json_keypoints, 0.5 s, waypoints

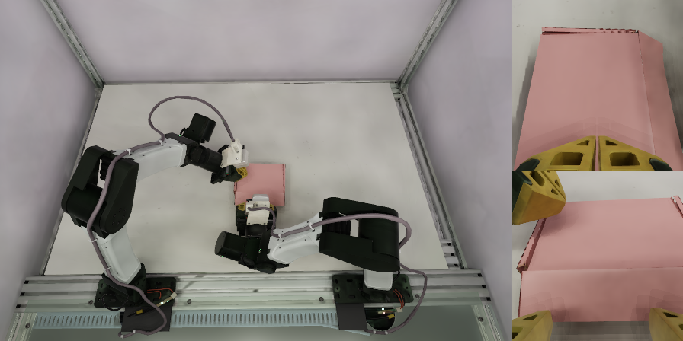R 220 -8 48, 92 0 -39, -2 -100 -5, 56. L 311 27 76, -4 -78 -63, -100 5 0, 0. Camera -112 -5 852, 49 -1 -87, -2 -100 0
{"right": {"points": [109.6, -7.5, 95.3, 220.8, 30.1, 49.9, 219.0, -45.8, 46.3]}, "left": {"points": [316.2, 120.4, 151.5, 301.2, 27.5, 76.3, 321.2, 26.5, 76.3]}}

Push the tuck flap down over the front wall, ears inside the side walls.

{"right": {"points": [120.5, -11.0, 82.3, 232.8, 22.5, 36.2, 230.0, -53.9, 37.2]}, "left": {"points": [316.4, 115.1, 130.0, 301.4, 24.9, 51.7, 321.3, 24.0, 51.4]}}
